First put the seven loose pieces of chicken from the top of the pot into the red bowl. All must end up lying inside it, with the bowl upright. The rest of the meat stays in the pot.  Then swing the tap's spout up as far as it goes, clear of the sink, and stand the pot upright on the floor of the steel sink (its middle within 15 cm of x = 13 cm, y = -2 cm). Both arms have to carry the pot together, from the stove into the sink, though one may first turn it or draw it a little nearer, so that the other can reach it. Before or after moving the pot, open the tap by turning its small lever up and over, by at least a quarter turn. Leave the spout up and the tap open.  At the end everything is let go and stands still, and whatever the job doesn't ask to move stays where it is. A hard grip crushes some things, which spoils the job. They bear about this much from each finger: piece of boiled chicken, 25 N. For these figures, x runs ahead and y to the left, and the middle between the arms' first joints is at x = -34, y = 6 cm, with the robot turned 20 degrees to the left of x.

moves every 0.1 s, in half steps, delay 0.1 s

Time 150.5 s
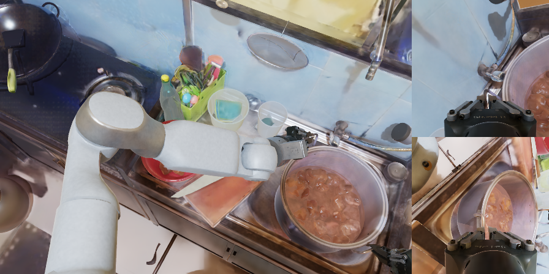C564 R596725278464577552481439577008e646588199 L575728358567556548522547414008e448636316

R501518508 L511500511
R501514506 L513496511
R501512508 L513494511
R501510506 L511494509e497518494
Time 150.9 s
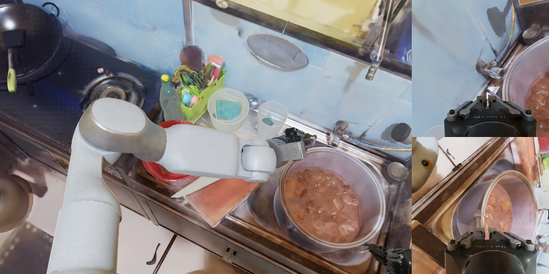C564 R597729279464577553481439577008e647592200 L576732359567556548522547414008e448639315

R501504506 L511488509e493516495
R500504504 L509492507
R500508504 L507496507
R501510506 L507500505
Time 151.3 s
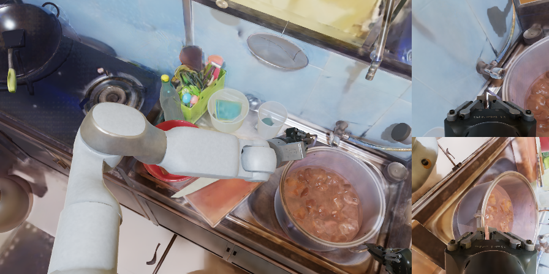C564 R597730279464577553481439577008e648594200 L576732360568555548522547415008e448641314

R502508504 L505500506
R502504504 L504498504
R504502504 L504498504e496510496
R506500503 L502498502e496510496
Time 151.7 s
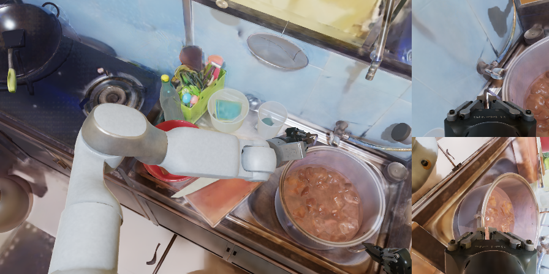C564 R596732279463577553481438577008e648596201 L577733360568555549523547415008e448642314

R508500503 L502498502
R508500503 L502498502
R508500503 L502498502
R508500503 L502498502
R506500503 L502498502
R506500503500500498524 L502498502500500498525
R506500503500500498524 L502498502500500498525
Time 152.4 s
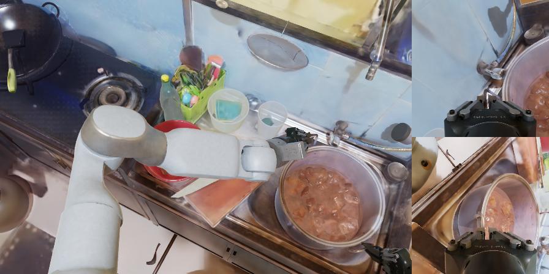C564 R596732280463577553481438577009e649596201 L577733360568554549523547415009e448643314

R502498502500500500520 L502496502500500498521
R492498497498500502506 L506494497498500498507
R494500499 L504496500
R494500499 L504494500
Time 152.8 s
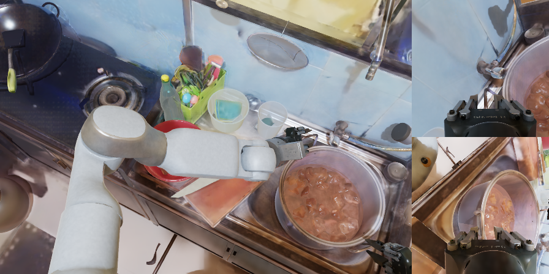C564 R598732280464577553481439577030e648596201 L577733360568555548523547415032e448643314

R496498500 L502496500
hold
hold
hold
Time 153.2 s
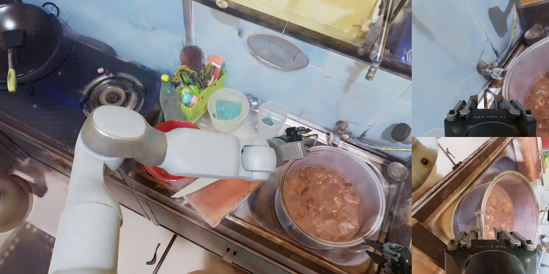C564 R597732280464577553481439577030e648595200 L577733360569554548523547415032e447643314

R507484489 L487488491
R514468478 L472478481
R521458472 L465468476
R519454470 L469466471
R521438470 L469448469
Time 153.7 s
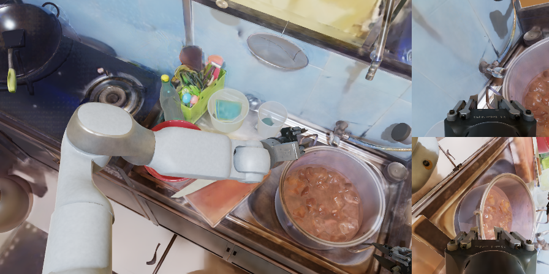C564 R599725276464577553481439577030e644586199 L572728358568554549523547415032e441640314

R521424470 L467434469e441478490
R521408474 L471414471e438474488
R519400474e415388495 L473408469
R514440484e444430504 L486440477
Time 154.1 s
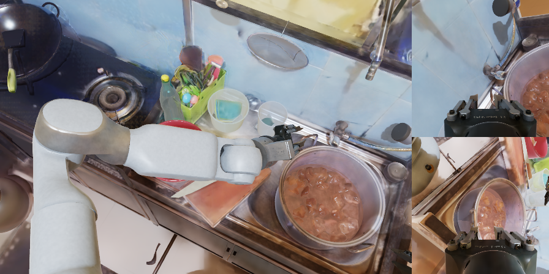C564 R603709271463577553482438577030e635569197 L564714353568555549523547415032e431635312

R507484491 L499478488
L499504494
L498506498
L498506498
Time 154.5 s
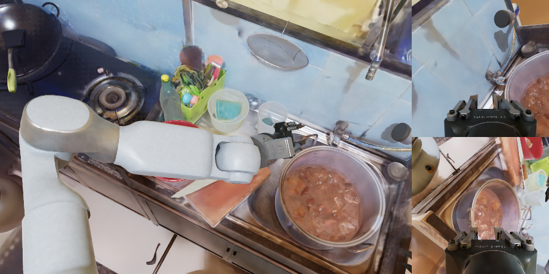C564 R604704270464577553481439577030e629561197 L564708351569554548523547415032e428632312

L498506498
L498504498
hold
hold
hold
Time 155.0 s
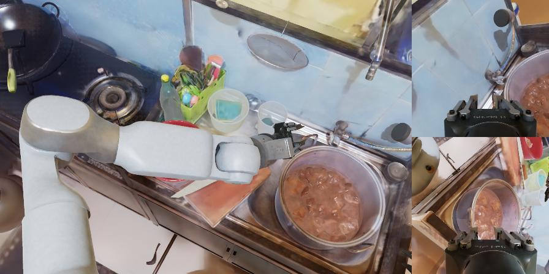C564 R604704269464577553481439577030e629561197 L564709351569554548523547415032e428632312

hold
hold
hold
hold
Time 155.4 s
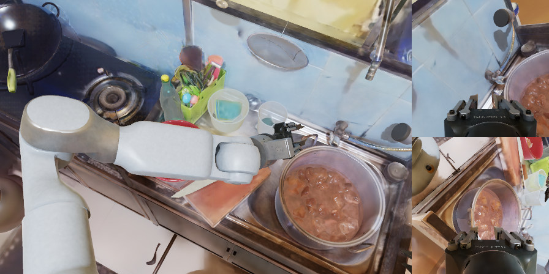C564 R604704269464577553481439577030e629561197 L564709351569554548523547415032e428632312

hold
hold
hold
hold
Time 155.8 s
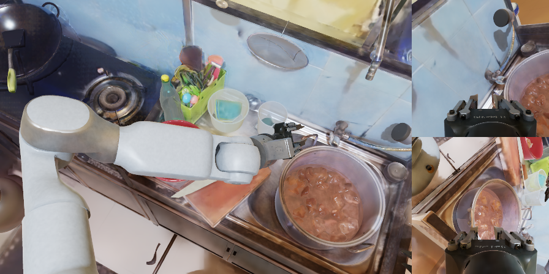C564 R604704269464577553481439577030e629561197 L564709351569554548523547415032e428632312

hold
hold
hold
hold
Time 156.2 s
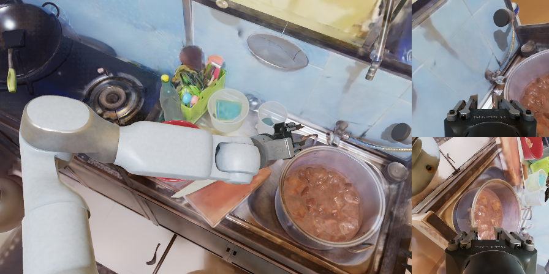C564 R604704269464577553481439577030e629561197 L564709351569554548523547415032e428632312

done
